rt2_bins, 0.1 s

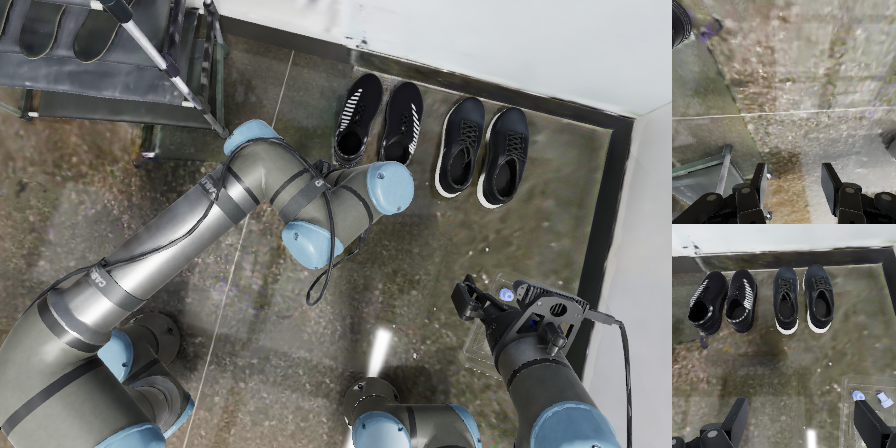R 368 -370 435, 48 0 -88, -2 -100 -2, 87. L 441 4 273, -7 51 -86, -100 -3 7, 50. Camera 336 -112 1079, 9 3 -100, 27 -96 0

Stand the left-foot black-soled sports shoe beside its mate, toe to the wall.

1 128 128 128 128 128 128 0 128 128 128 128 128 128 110
